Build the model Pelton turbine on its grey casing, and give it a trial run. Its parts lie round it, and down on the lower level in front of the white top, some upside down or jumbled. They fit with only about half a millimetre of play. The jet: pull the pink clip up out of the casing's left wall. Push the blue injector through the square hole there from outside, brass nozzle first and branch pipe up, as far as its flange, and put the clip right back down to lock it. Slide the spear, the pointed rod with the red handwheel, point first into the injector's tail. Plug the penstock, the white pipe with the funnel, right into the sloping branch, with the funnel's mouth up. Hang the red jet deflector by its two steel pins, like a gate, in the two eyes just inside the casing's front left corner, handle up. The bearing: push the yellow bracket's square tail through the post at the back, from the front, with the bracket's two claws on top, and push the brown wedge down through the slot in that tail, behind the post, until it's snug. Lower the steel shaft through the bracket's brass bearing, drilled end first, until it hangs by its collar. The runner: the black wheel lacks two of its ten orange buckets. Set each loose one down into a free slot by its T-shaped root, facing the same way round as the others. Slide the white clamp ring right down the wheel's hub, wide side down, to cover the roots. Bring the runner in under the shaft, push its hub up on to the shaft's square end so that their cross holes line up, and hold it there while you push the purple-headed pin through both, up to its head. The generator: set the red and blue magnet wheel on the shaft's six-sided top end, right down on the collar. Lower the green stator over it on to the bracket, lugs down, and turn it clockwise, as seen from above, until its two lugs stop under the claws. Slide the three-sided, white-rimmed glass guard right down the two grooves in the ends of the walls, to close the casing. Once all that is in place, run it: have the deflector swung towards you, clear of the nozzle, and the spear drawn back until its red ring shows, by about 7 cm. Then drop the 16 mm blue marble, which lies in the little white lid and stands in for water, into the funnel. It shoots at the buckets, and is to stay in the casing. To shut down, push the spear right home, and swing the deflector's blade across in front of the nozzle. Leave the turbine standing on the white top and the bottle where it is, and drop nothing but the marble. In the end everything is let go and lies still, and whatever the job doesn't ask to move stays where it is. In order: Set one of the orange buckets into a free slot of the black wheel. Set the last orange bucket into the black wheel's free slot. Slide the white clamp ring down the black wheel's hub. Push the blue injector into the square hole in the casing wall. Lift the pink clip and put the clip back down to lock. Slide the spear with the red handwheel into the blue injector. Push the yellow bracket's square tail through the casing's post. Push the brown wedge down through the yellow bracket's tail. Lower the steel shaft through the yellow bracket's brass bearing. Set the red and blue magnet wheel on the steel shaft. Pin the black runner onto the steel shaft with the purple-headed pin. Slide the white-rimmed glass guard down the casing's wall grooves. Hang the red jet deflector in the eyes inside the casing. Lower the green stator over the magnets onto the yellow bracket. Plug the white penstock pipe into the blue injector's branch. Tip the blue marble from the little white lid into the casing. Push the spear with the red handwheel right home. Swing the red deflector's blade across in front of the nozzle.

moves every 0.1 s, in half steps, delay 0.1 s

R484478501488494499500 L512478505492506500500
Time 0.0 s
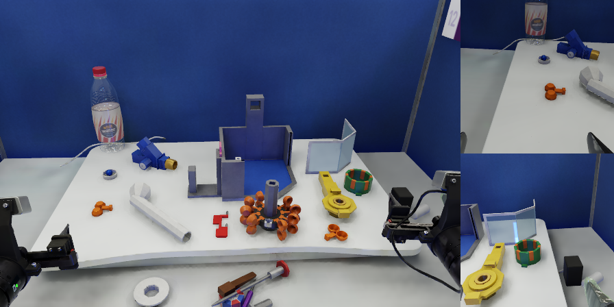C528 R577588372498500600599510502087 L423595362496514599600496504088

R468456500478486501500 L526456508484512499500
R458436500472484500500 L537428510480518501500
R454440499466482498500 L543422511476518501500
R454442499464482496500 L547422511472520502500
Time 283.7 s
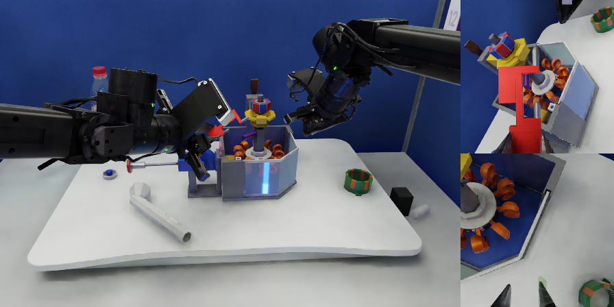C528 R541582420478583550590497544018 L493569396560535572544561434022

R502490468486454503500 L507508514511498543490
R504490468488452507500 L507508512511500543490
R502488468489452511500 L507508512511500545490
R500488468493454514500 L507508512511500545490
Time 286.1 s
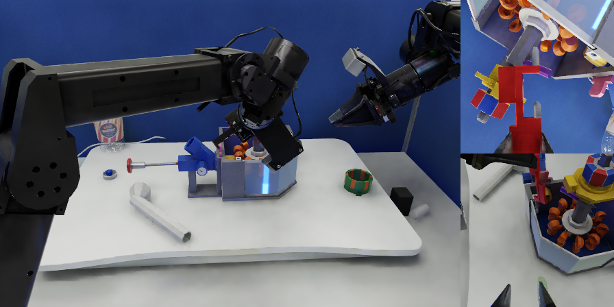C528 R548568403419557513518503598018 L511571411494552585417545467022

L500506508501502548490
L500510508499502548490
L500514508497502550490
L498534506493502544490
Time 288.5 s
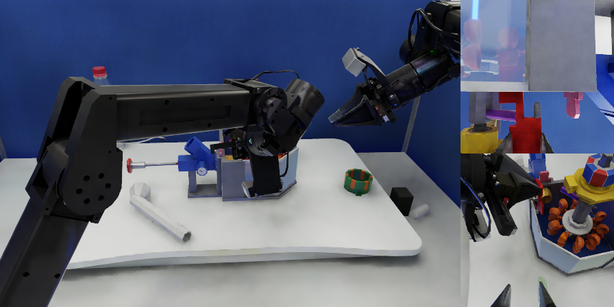C528 R548568403419557513518503598018 L508584413474550583404500470022

hold
hold
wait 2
L500502500498500500490
L500504500
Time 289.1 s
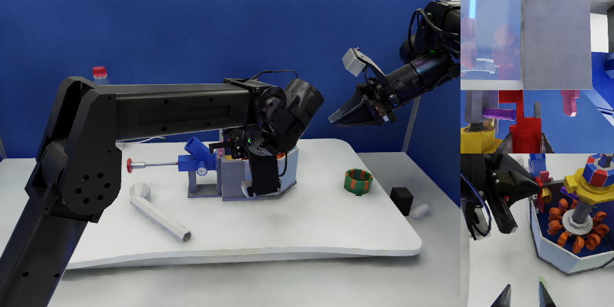C528 R548568403419557513518503598018 L507584413473549583405499470022

L502504500
L502506500
L502508500
L504508500
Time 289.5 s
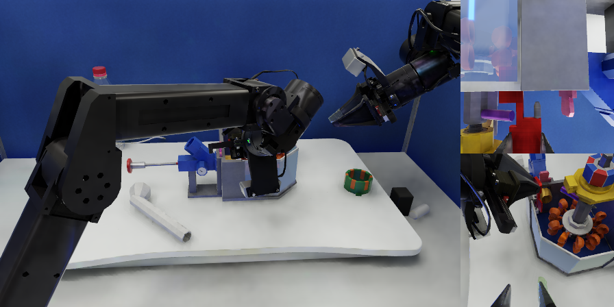C528 R548568403419557513518503598018 L507585412473550583405498470022

L504504502
L504506502
L504506500
L504506500
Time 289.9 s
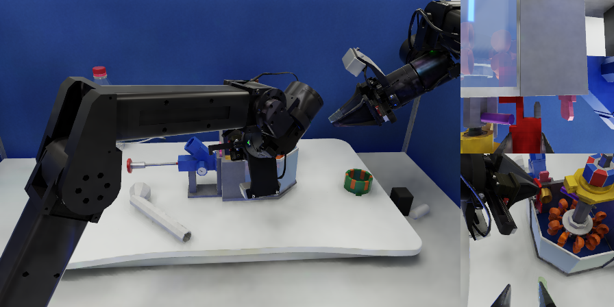C528 R548568403419557513518503598018 L507585412473550582405498470022

L504506500
L504506500
L504508500
L504508500
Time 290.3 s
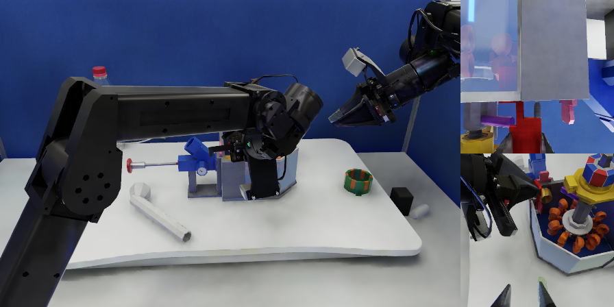C528 R548568403419557513518503598018 L507586412473550583405498470022

L502510500
L502512500
L502512500
L502512500
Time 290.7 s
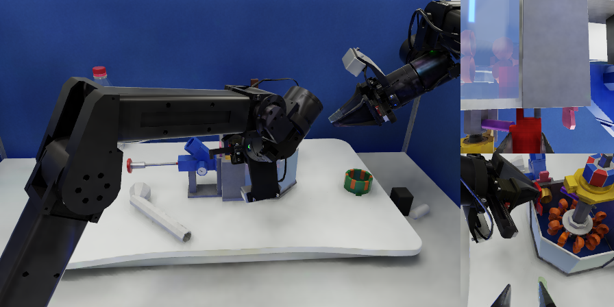C528 R548568403419557513518503598018 L507587413473549583405499470022

L502514500496502500490
L502516500
L502518500
L502518500494502500490
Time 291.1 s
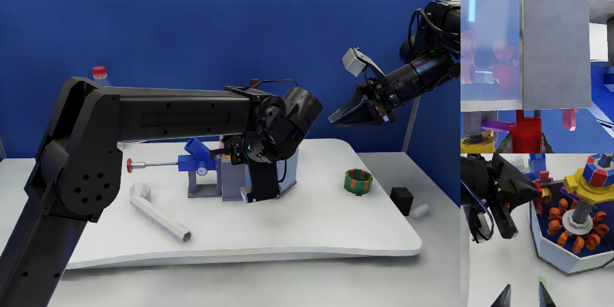C528 R548568403419557513518503598018 L507587413473549583405499470022

L502518500494502500490
L504518498494502500490
L502516498
L502514500
L502514500
L502512498
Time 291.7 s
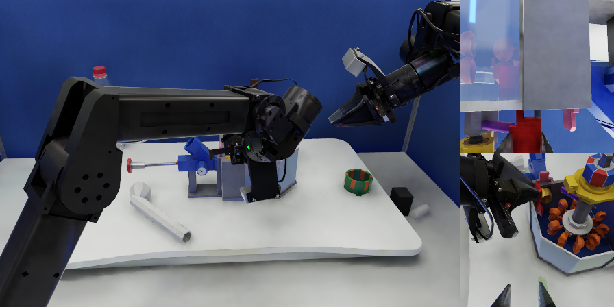C528 R548568403419557513518503598018 L507587413474550583405499470022

L502512498
L502512498
L502512498
L504512498
L502512498
L502508498
hold
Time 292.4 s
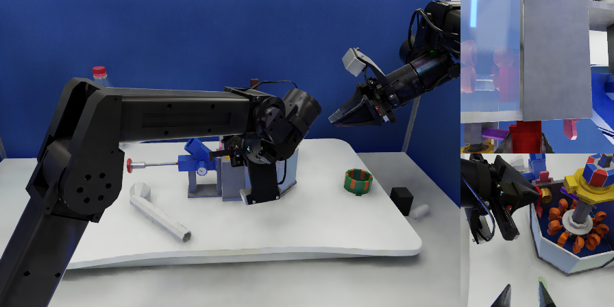C528 R548568403419557513518503598018 L507589413474551582404499470022

hold
R514518505500514496540 L500498500502500500521
R530538508501528490540 L500498500500500500521
R541546516503538486540 L505482476500500500516
